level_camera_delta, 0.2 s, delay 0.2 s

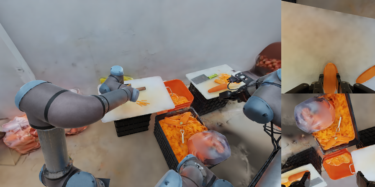R 456 540 465, -1 88 47, -100 -4 6, 88. L -130 860 707, -2 100 7, -91 1 -42, 26. Camera 1326, 3 74 67, 100 -3 0

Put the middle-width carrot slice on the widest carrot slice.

L499501500500500500479
